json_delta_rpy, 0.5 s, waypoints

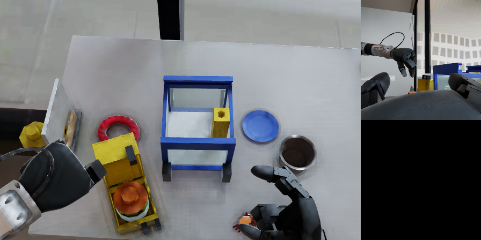R 229 -99 131, 24 86 44, 96 -27 0, 80, tips -22 37 129, -23 129 123, -50 42 51. L 254 186 123, 46 19 -87, 41 -91 2, 45, tips -3 48 123, 0 104 126, 41 35 57. Camera 6 4 773, 49 1 -87, 1 -100 -1

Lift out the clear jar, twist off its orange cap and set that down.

{"right": {"position": {"x": -0.1, "y": 2.4, "z": 0.9}, "rotation": {"roll": 0.0, "pitch": 0.4, "yaw": 0.3}, "grip": 0.83, "thumb": {"thumb_x": 0.1, "thumb_y": 0.7, "thumb_z": 0.1}}, "left": {"position": {"x": -2.2, "y": -87.8, "z": -36.2}, "rotation": {"roll": 0.7, "pitch": 0.2, "yaw": -2.3}, "grip": 0.50, "thumb": {"thumb_x": -0.2, "thumb_y": 0.8, "thumb_z": -0.1}, "index": {"index_x": -0.1, "index_y": -0.4, "index_z": -0.1}}}
